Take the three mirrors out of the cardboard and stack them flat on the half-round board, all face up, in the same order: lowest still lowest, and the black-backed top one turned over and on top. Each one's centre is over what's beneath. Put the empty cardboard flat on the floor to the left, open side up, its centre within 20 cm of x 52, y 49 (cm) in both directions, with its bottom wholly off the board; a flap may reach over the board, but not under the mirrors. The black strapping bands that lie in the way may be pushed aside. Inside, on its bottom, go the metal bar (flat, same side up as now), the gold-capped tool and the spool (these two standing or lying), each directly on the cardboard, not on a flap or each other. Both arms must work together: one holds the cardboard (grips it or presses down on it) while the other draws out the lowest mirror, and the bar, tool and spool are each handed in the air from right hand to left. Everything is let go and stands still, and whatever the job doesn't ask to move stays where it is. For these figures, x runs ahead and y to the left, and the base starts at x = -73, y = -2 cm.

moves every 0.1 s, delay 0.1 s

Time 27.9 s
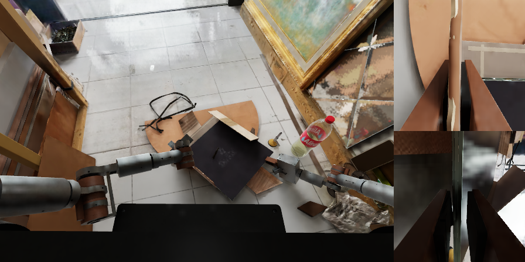C557 R588727350434545560468411531010e652624274 L470719359481592534566487574003e422627294 E500558

R500501501 L486499513
R499501501 L486499514499498500498
R500501501 L485500514
R500500502 L486499515499498501498
R500501501501500499492 L485500515
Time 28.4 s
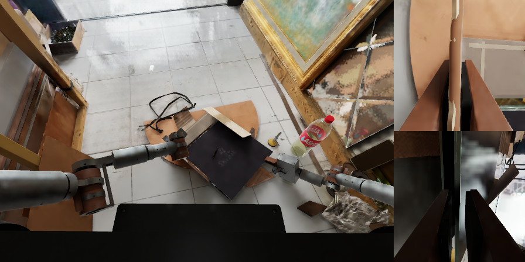C557 R588727351434545560467411531008e652624275 L462719366479593531566490575003e419625299 E500558

R500501501500500499492 L487498515499499501498
R499501501500499499492 L486499514
R500500501 L486499515
R500501501 L486499514e492494512
R499501501 L485500514e489495511
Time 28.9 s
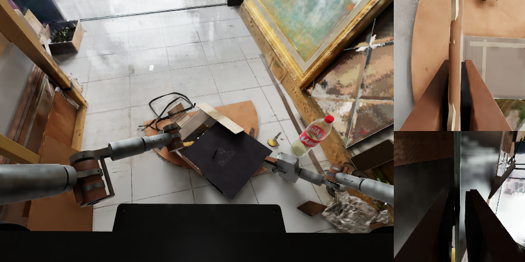C557 R588727351434546560467411532007e652624275 L454719373477593529566493575003e417622304 E500558

R499501501 L484499515502499499498
R500501501 L485499514502498499498
R500500502 L485500513502498499498
L485500513502498498498
R499501501 L484500514502498498498
